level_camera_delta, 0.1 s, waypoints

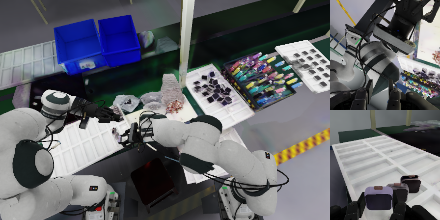R -315 1083 427, -92 39 5, 6 1 100, 47. L -273 825 447, 89 44 -11, -11 45 88, 30. Camera 1147, -2 86 51, 100 2 0

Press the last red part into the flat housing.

R502499499499500500461 L501503501500500499499
